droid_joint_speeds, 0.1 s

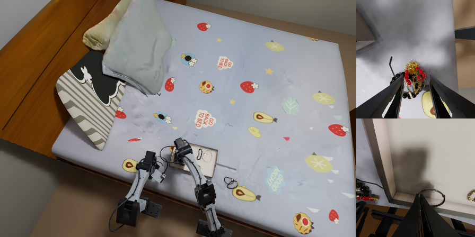R joints 41 134 120 -75 -9 32, 324 96 74, -10 13 -99, 17 -97 -15, 4. L joints 7 74 44 -53 3 113, 221 246 69, 14 -4 -99, -95 29 -15, 51. Camera 42 16 1375, 41 13 -90, 31 -95 0

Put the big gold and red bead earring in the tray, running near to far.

[0.00, 0.01, -0.19, 0.21, 0.00, 0.00, 1.00, -0.02, 0.08, -0.14, 0.25, -0.01, -0.02, 0.48]
